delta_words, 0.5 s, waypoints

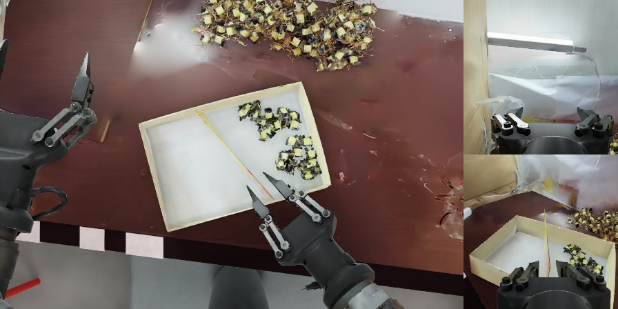R 37 638 -16, -54 54 65, 76 -2 65, 30. L -200 480 130, 15 25 96, 99 0 -15, 89. Camera 708, 0 100 4, 100 0 0

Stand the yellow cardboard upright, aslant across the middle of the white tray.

R right 13 up 23 near 16 tipaway 0 open 1
